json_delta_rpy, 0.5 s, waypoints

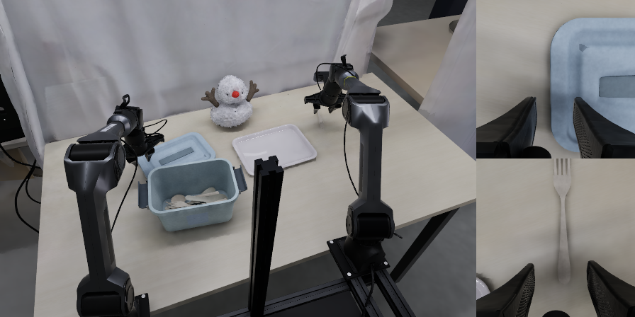R 530 -464 69, 35 -9 -93, -24 -97 0, 47. L 465 206 70, 24 4 -97, 26 -97 2, 34. Camera -323 118 838, 66 -20 -72, -29 -96 0

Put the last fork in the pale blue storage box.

{"right": {"position": {"x": 11.2, "y": -8.8, "z": -59.2}, "rotation": {"roll": -0.2, "pitch": 0.9, "yaw": 0.3}}, "left": {"position": {"x": 0.0, "y": -0.2, "z": 0.1}, "grip": 0.35}}
